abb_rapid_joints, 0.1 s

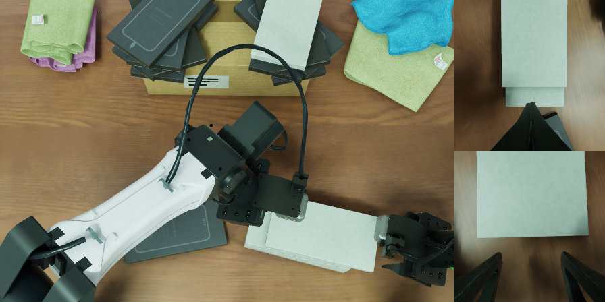R joints -35 76 36 -60 -27 -113, 160 -272 69, 13 46 -88, 97 -26 1, 59. L joints -45 100 74 -51 21 58, 220 -46 126, -9 -40 -91, -97 25 -1, 0. Camera 32 11 904, 35 0 -94, 0 -100 0
T_ROB_R: MoveAbsJ [-35.1,76.2,36.1,-60.4,-27.1,-113.4], vmax, fine, tool0;
T_ROB_R: g_MoveTo 58.8;
T_ROB_L: MoveAbsJ [-45.3,100.0,73.9,-50.8,20.7,57.5], vmax, fine, tool0;
T_ROB_L: g_MoveTo 0.0;

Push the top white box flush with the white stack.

T_ROB_R: MoveAbsJ [-34.8,76.7,36.2,-60.3,-26.6,-113.9], vmax, fine, tool0;
T_ROB_R: g_MoveTo 59.9;
